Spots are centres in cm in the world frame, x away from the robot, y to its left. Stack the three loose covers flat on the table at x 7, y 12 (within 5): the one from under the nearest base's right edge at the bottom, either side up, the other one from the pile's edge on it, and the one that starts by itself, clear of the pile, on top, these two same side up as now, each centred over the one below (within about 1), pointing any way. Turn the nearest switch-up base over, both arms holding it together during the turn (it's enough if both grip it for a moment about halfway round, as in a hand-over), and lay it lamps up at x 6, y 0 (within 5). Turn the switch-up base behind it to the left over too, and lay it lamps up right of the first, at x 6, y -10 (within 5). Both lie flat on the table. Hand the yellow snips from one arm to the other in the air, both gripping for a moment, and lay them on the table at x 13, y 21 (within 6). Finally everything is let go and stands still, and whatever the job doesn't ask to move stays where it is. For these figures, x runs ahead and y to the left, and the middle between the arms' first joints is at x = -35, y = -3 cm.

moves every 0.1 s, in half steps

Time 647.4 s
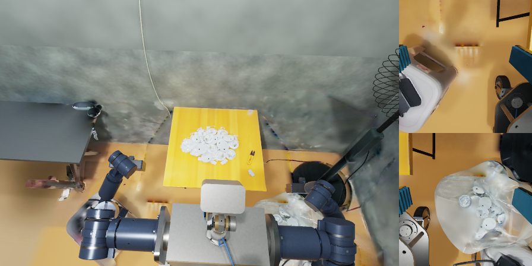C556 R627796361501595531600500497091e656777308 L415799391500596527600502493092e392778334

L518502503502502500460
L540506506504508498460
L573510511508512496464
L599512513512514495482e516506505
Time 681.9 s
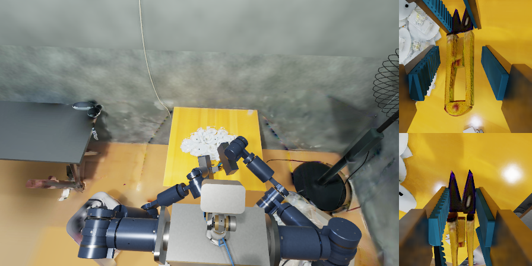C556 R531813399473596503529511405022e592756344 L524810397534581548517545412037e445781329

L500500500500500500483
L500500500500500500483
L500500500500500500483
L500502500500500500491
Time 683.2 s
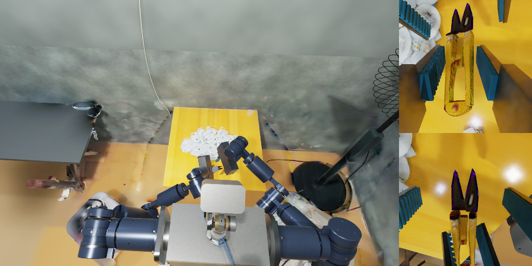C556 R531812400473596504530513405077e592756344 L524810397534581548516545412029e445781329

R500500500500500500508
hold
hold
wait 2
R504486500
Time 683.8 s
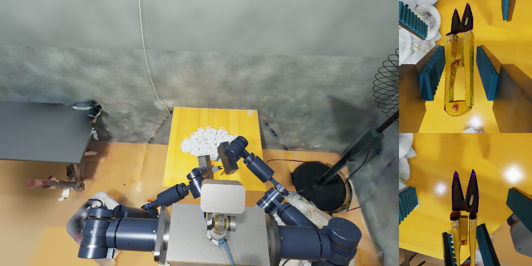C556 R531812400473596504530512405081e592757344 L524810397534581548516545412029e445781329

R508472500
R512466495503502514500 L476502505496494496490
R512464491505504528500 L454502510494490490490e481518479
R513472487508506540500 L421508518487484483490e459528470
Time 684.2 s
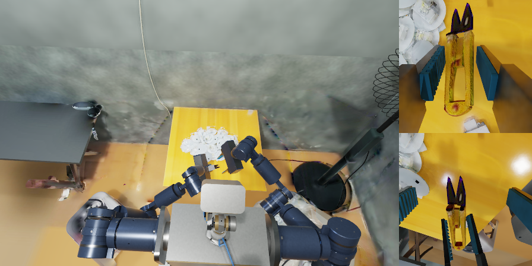C556 R533804399460591508525520405081e599763341 L517810399536580547524541412029e441783327

R511478487508506548500e572574451 L397510523483478475490
R513484487508506550500e569574439 L381510528483476473490
R513484485508506550500 L375510530483474471490
R511486485508506548500 L375510528483474471490
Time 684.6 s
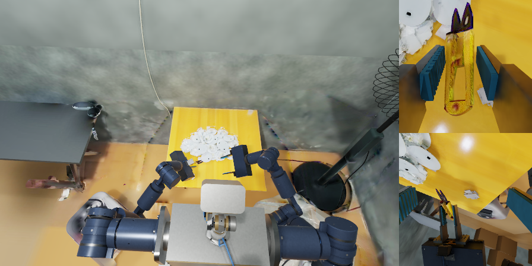C556 R535799397430569516511533406081e611778327 L492811405545578544547522415029e428788321

R511486485508506550500 L373510528481474471490
R509486486508506550500 L381524528483476475490e425506484
R509486486508506550500 L393536527485478475490e427504481
R509486488506506544500 L437552515491488486490
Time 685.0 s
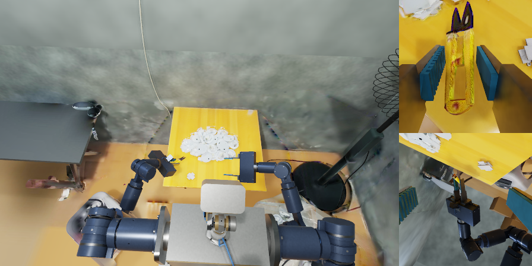C556 R537796394411538523494542409081e615787311 L469817411551574544563502422029e414790317

R510488490504506538500 L480564503
R506490492505504530500 L498544498
R506492494503502524500 L500518498
R502494496501502512500 L500508500
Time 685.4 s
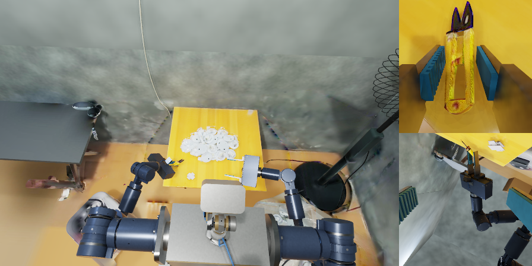C556 R539794392406519527483543411081e615790304 L468824411552574543563502422029e412791314

L500506500
hold
hold
hold
hold
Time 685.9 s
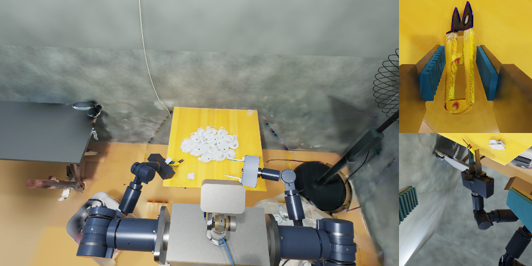C556 R539794392406519527483542411081e615790303 L468825411552574544563501422029e412791313

L500500500500500500540
L500500500500500500540
L500500500500500500536
L500500500500500500515
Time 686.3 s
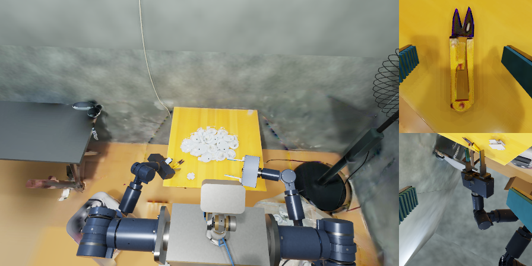C556 R539794392406519527483542411081e615790303 L468825411552574543563502422078e412791313

hold
hold
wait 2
L494476496
L488450491
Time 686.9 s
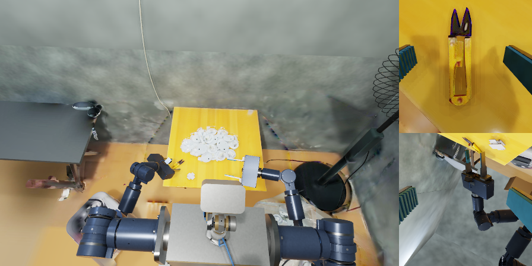C556 R539794392406519527483542411081e615790303 L467822409552574543563501422080e413790316

L523442513494500504500
L562442535486500511500
L589450556485500515500
L601460565485500517500
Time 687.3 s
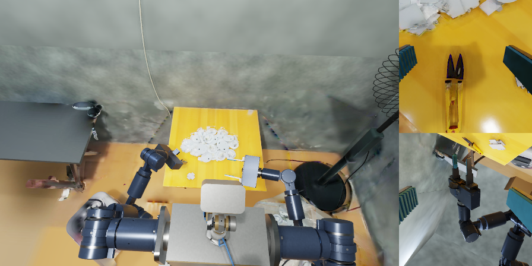C556 R539794392406519527483542411081e615790303 L480812417545582535564498423080e423781334

L605462567485500515500
L605462567483500515500
L593480560485502513500
L581496552488502511500
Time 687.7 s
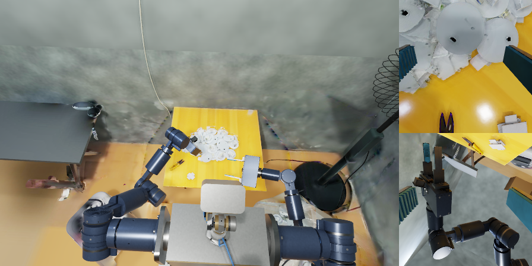C556 R539794392406519527483542411081e615790303 L500809430536590524563495423080e439762354

L547512528494500506500
L517516511e495486512
L502516502e484502507
L500504502
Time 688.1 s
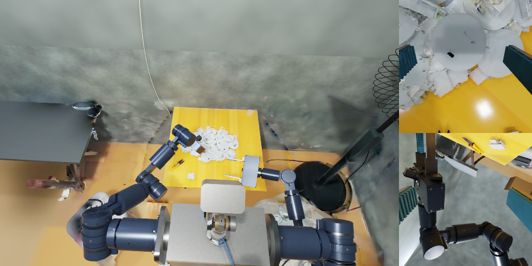C556 R539794392406519527483542411081e615790303 L504812433534591523564495423080e441755358

hold
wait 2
L506520506
L511540514
L513534511
